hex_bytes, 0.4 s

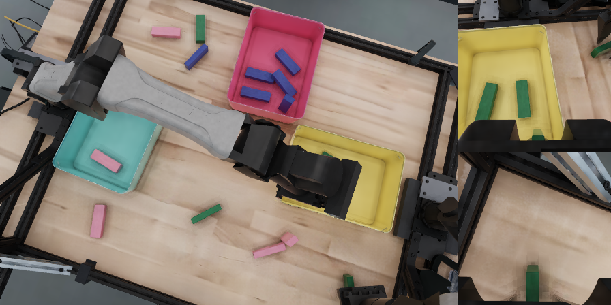R 271 692 -194, 1 96 -30, -100 -1 -6, 44. L 158 629 29, 62 75 -26, -38 -1 -93, 12. Camera 710, 0 99 17, 100 0 0

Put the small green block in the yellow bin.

8058008018008008006787EB7CF8068107EA7F0FFF
